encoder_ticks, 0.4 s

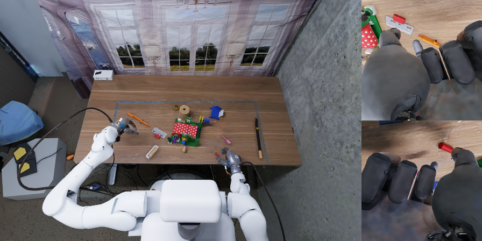R joints -105 -21 3 -133 -42 -17 5, 362 -227 33, 31 39 -87, -78 62 0, 31, tips -66 -140 233, -63 -179 233, -26 -135 139, -12 -144 129, 5 -151 122. L joints 87 75 -26 -132 -12 42 -28, 449 292 181, -17 -41 -90, 81 45 -36, 28, tips -69 149 218, -68 186 218, -32 147 125, -13 153 117, 9 153 118. Camera -107 31 1335, 48 0 -88, 1 -100 1
849,1811,2087,537,1569,1858,2106,31,-66,-140,233,-63,-179,233,-26,-135,139,-12,-144,129,5,-151,122,3036,2901,1757,547,1913,2531,1732,28,-69,149,218,-68,186,218,-32,147,125,-13,153,117,9,153,118

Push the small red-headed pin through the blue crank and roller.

878,1813,2057,576,1557,1862,2088,30,-67,-139,234,-63,-179,233,-26,-135,139,-12,-144,129,5,-151,122,3036,2901,1757,547,1913,2531,1732,30,-69,150,218,-68,186,218,-32,147,125,-13,153,117,9,153,118
